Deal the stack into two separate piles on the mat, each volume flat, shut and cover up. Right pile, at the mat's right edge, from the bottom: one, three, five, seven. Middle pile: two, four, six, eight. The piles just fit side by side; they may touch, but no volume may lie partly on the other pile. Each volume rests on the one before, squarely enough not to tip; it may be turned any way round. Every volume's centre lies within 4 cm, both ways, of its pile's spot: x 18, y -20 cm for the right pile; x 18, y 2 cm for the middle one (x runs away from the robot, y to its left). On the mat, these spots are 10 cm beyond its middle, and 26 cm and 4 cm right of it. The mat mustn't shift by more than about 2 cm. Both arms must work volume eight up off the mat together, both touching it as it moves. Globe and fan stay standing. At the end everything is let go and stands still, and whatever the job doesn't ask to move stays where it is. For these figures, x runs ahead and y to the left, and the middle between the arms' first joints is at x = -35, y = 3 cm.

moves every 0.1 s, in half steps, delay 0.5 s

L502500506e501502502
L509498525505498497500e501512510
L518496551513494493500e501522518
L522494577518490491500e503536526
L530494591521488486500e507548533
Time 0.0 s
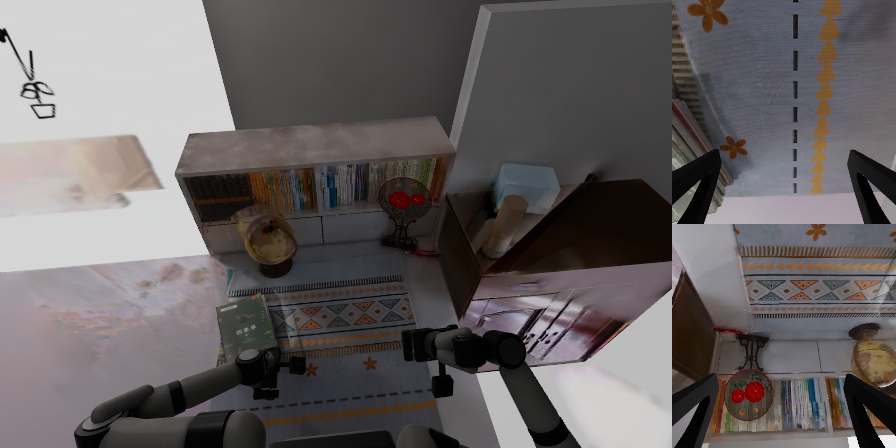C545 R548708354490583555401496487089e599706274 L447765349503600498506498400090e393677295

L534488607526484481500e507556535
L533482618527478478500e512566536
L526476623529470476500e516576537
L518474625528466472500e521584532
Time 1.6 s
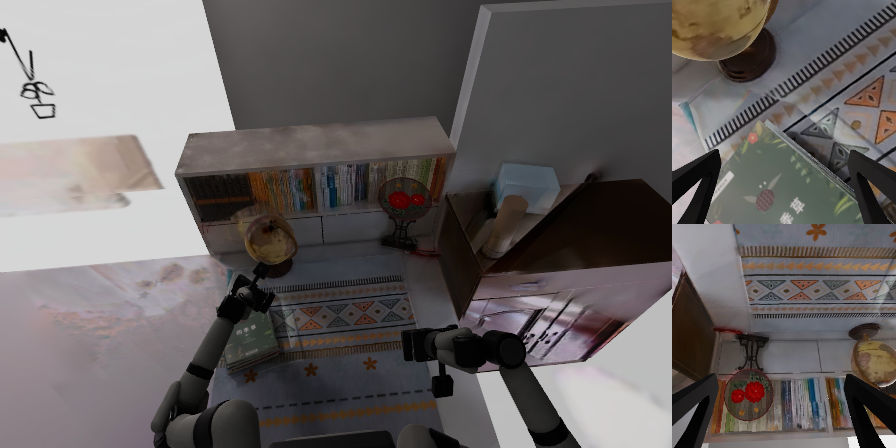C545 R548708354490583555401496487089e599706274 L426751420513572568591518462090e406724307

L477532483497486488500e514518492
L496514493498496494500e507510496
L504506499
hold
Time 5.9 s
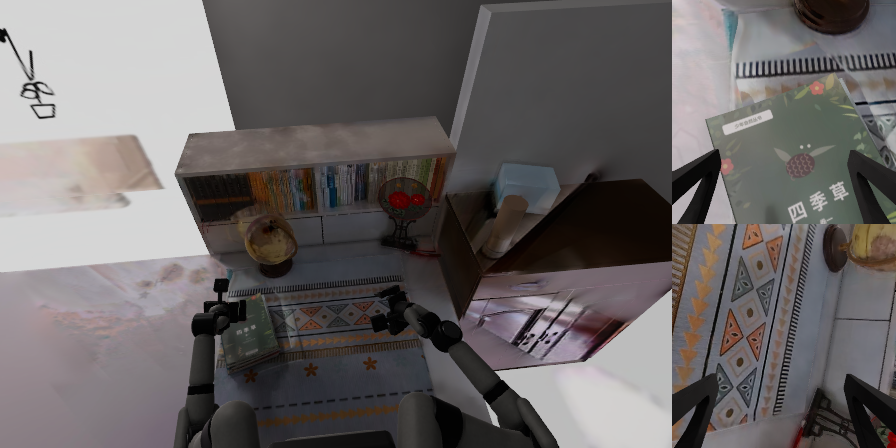C545 R526750401446564554480427566089e597716296 L404767414503574567600497499090e414737303

R460512488510514499500e489498521
R461508483510512499500e489496520
R464502481510512497500e489494520
R467498476512510497500e489494520
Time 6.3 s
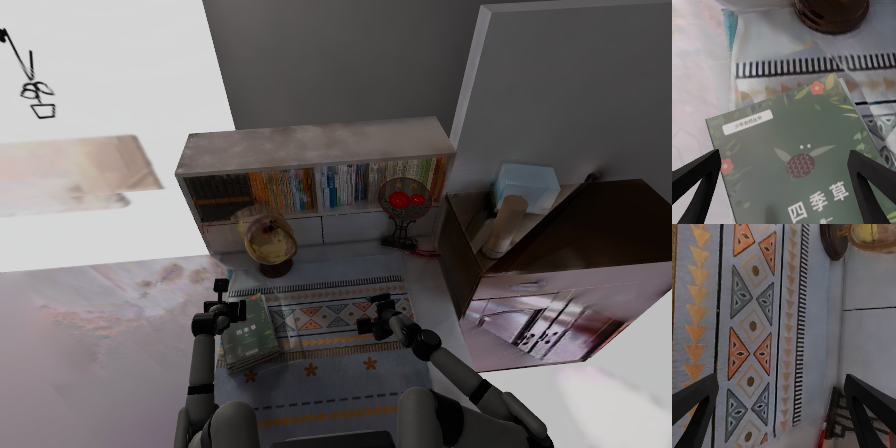C545 R519759401451563561492428569089e595717300 L404767414503574567600497499090e414737303

R466494472514508496500e490494517
R471492468513506495500e490492517
R472486466513506495500e489492515
R479482466515506494500e491490515
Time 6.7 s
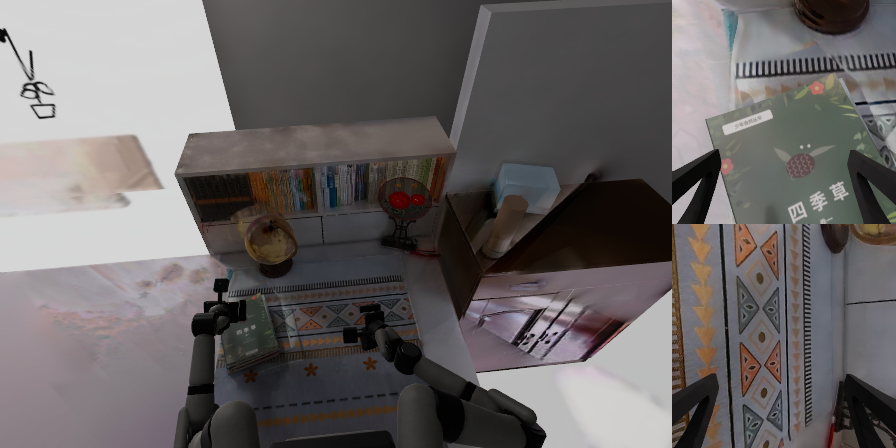C545 R512764397459561567498425566089e592716304 L404767414503574567600497499090e414737303

R478480464515504494500e491490515
R482478463515502494500e493490512
R485474465517502494500e492490510
R488474464515502494500e492490510
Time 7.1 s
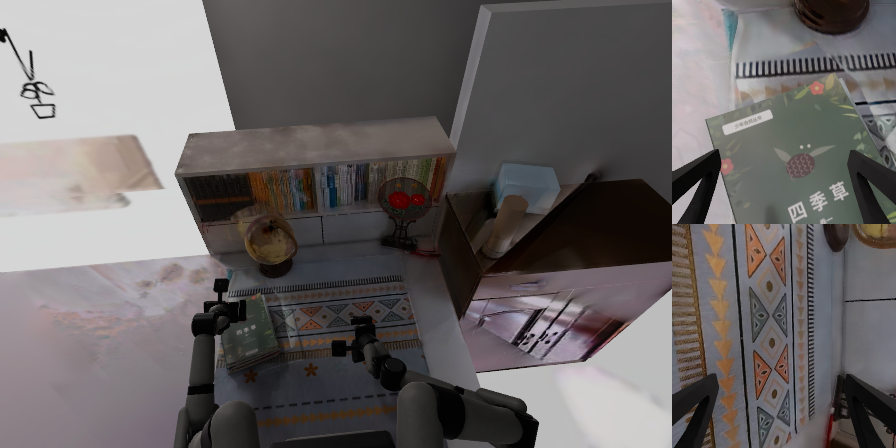C545 R506766389465558573498421562089e590715306 L404767414503574567600497499090e414737303

R491474465515500494500e494488510
R492472469515500494500e494488510
R494474470513500495500e494490508
R495474474514500496500e496490507
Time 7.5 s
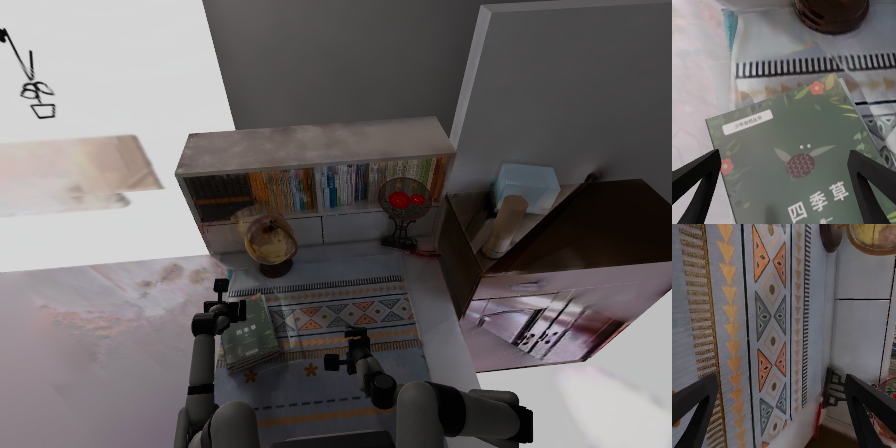C545 R503764380470554579495417555089e589713309 L404767414503574567600497499090e414737303

R496474476512500497500e497492505
R496478478510498497500e497492505
R497480482510498497500e497492505
R499482488510500497500e497494505
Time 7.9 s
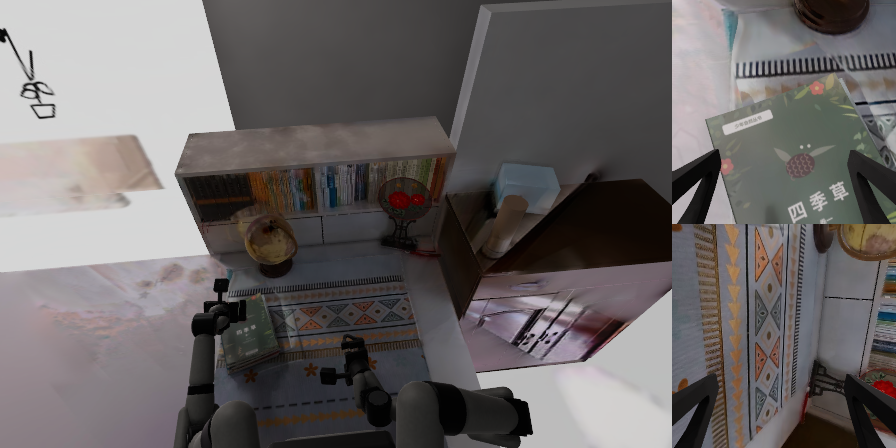C545 R502761372473549583491413549089e588711310 L404767414503574567600497499090e414737303

R498484492508500498500e497498503
R497488497e499498502
R499494498e500498500
R498496501
